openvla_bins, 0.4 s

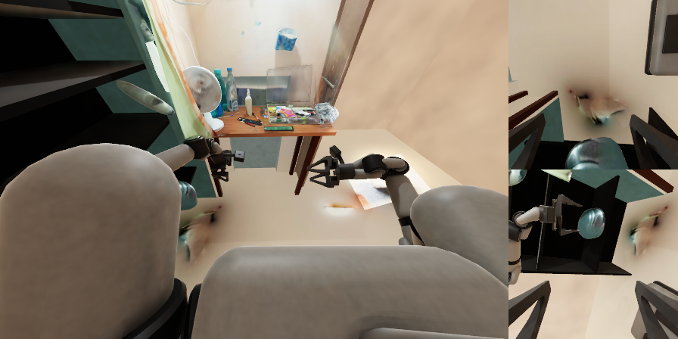R 222 18 551, -90 9 43, 42 47 77, 89. L -125 11 669, 23 61 76, -3 79 -62, 89. Base. Camera 461, 0 -72 -70

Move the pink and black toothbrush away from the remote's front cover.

104 111 75 107 69 155 253 151 107 102 120 169 198 252 128 128 128
